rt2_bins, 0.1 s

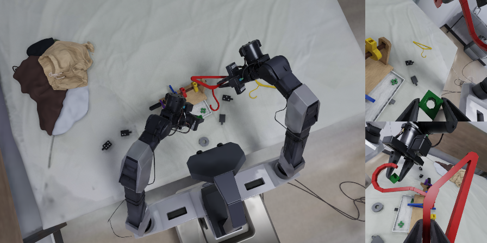R 391 -156 373, 16 68 -71, 93 13 33, 9. L 303 -37 300, -8 -69 -72, -71 -46 53, 29. Camera 173 82 1302, 14 -5 -99, -34 -94 0

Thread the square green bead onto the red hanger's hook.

0 123 134 139 134 107 150 255 125 128 140 116 122 118 255
